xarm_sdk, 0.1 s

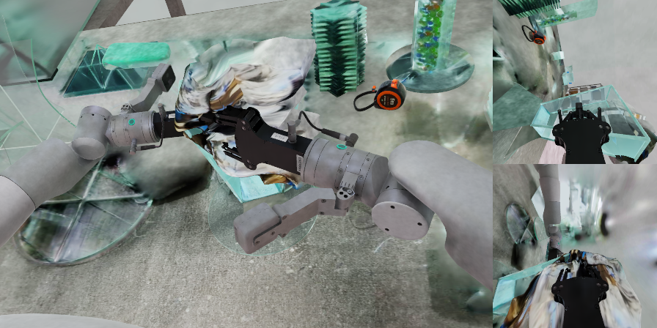R 402 -12 338, 34 93 9, 0 -10 100, 32. L 545 23 231, 18 -98 -7, -10 -9 99, 0. Camera 0 -204 704, 65 27 -71, 18 -96 -20
right.set_servo_cartesian([401.6, -12.4, 337.6, 84.8, -2.0, 160.0])
right.set_gripper_position(386)
left.set_servo_cartesian([545.2, 22.8, 231.5, 93.8, -6.4, 10.0])
left.set_gripper_position(0)

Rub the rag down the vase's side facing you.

right.set_servo_cartesian([408.4, -18.4, 336.7, 85.0, -2.1, 158.2])
right.set_gripper_position(0)
left.set_servo_cartesian([539.8, 18.6, 231.4, 93.7, -6.3, 8.7])
